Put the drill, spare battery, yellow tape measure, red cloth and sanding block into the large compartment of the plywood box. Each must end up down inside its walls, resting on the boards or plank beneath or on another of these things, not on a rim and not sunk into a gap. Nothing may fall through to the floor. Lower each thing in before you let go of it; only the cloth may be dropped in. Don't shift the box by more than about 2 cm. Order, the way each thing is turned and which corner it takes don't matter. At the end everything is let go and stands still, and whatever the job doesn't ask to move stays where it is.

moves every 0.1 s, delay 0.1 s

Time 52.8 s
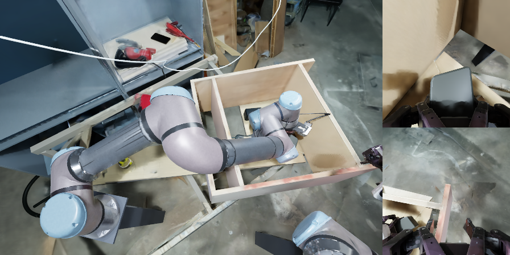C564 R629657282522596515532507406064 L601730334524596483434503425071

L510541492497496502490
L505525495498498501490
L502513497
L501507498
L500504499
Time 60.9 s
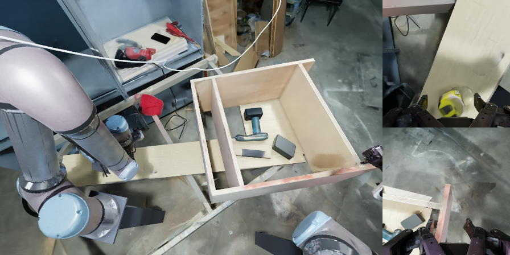C564 R629657282522596515532507406064 L396733322479597489548500412087

L479510485498498503500
L489505492
L495502496
L498501498
hold
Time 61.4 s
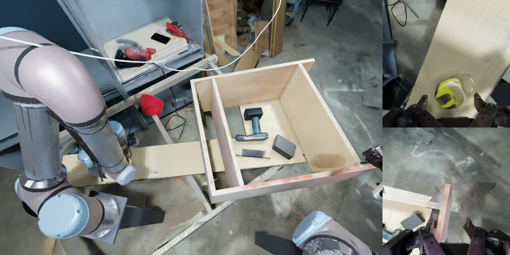C564 R629657282522596515532507406064 L391736318477596487549500413087

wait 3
L499504499
L498508498
L497512497
L496514497
L496512497
L496512498
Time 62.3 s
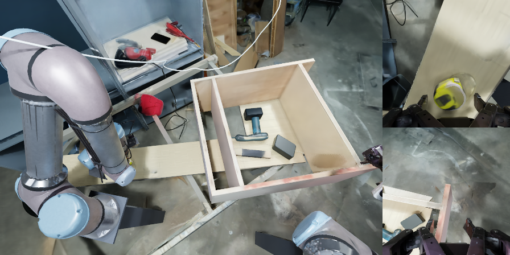C564 R629657282522596515532507406064 L390739317477596487549500413087

L497512498
L498510499
L498511500
L498510500
L499508500
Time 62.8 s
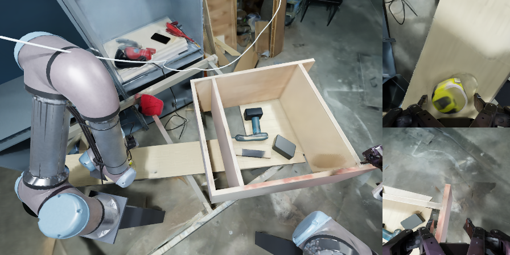C564 R629657282522596515532507406064 L389742316477596487549500413087

L499507500500499500460
L499506500500499500460
L500504501500499500460
L500503501
L500501501500500500460
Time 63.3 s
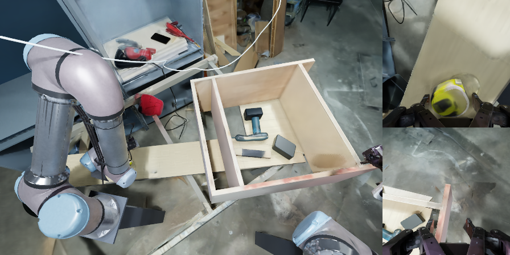C564 R629657282522596515532507406064 L389744316477596487550500413067

L501501501500500500460
L501501501500500500460
L501501501500500500460
L501495501
L501490501
L501485501
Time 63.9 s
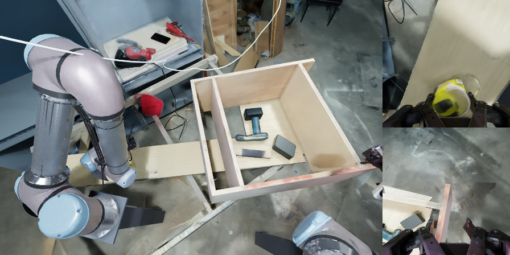C564 R629657282522596515532507406064 L389743316477596486550500413068

L500481500
L500484500
L500489500
L500493500
L500496501
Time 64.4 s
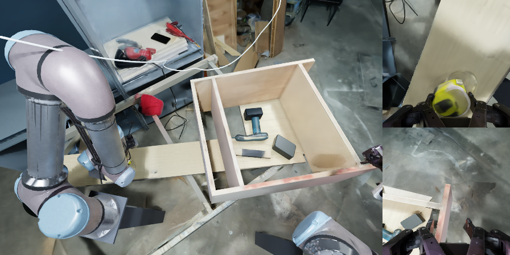C564 R629657282522596515532507406064 L389739316477596486550500413068

L501498501
hold
hold
hold
hold
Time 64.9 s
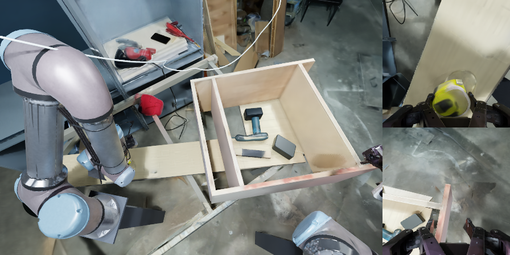C564 R629657282522596515532507406064 L389738317477596486550500413068

hold
L507495507500496494490
L517482521500490484490
L521473529500487478490
L518475527500489481490
L512480520501492486490
L506488512501496492490
L503494506500498496490
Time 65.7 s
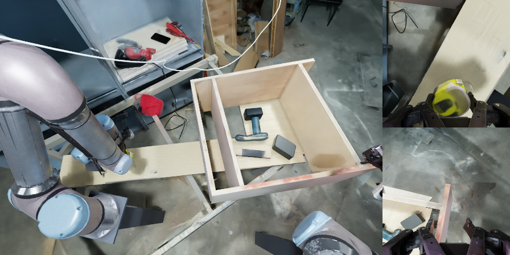C564 R629657282522596515532507406064 L394732323495599485558490419068

L501497503
hold
hold
hold
hold
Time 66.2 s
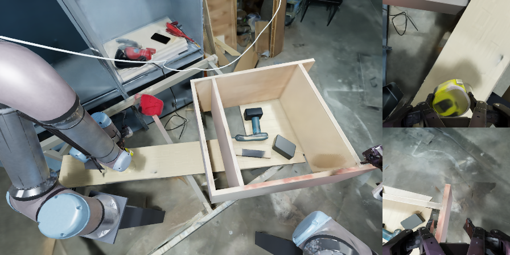C564 R629657282522596515532507406064 L394732324497599485558489419068

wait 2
L503500503501502500490
L510497511502507500490
L523492525503515499490
L539484540505524497490
L558474554506534496490
